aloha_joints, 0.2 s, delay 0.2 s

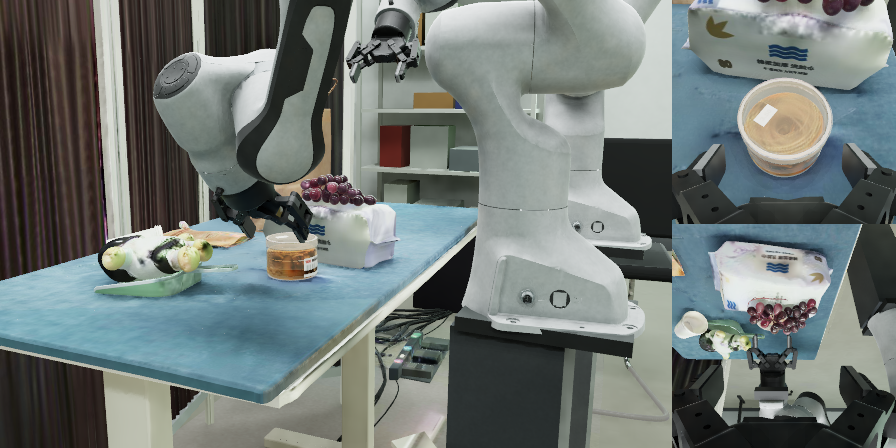R joints 11 -31 -10 -152 44 113 23, 356 -97 325, -4 71 -71, -100 -5 0, 85. L joints 104 40 -73 -154 -4 145 74, 369 255 78, 4 -71 -71, -100 -6 0, 85. Camera -151 1079 279, 44 -88 -19, -89 -45 0
[1.807, 0.693, -1.268, -2.686, -0.073, 2.538, 1.288, 1.00, 0.185, -0.536, -0.181, -2.648, 0.766, 1.966, 0.402, 1.00]

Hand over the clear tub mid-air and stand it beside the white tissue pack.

[2.162, 0.644, -1.606, -2.654, -0.101, 2.282, 1.241, 1.00, 0.185, -0.536, -0.181, -2.648, 0.766, 1.966, 0.402, 1.00]
